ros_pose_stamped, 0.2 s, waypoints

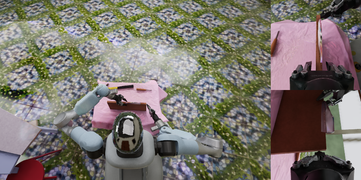R 398 -135 155, 89 45 -10, 11 0 99, 0. L 414 55 158, -4 -59 -81, -100 7 0, 41. Camera -109 -38 1377, 48 1 -88, -1 -100 -1
right_pose: {position: {x: 0.3982, y: -0.1354, z: 0.1547}, orientation: {x: 0.402, y: 0.621, z: 0.582, w: 0.336}}
right_gripper: {position: 0.0000}
left_pose: {position: {x: 0.4138, y: 0.0549, z: 0.1581}, orientation: {x: 0.650, y: -0.695, z: 0.211, w: 0.226}}
left_gripper: {position: 0.0411}

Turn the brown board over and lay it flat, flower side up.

right_pose: {position: {x: 0.3986, y: -0.1363, z: 0.1545}, orientation: {x: 0.402, y: 0.621, z: 0.582, w: 0.337}}
left_pose: {position: {x: 0.4138, y: 0.0548, z: 0.1583}, orientation: {x: 0.648, y: -0.694, z: 0.214, w: 0.229}}
left_gripper: {position: 0.0238}
